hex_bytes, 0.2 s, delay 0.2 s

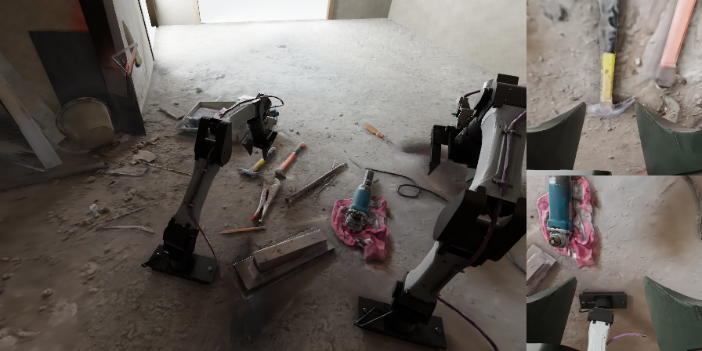R 474 472 545, 13 89 44, 96 1 -29, 87. L -23 711 940, 16 95 28, 88 0 -48, 64. Camera 790, 0 66 75, 100 0 0

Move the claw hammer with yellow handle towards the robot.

8008008008008008000007847DE9117ED79783873F
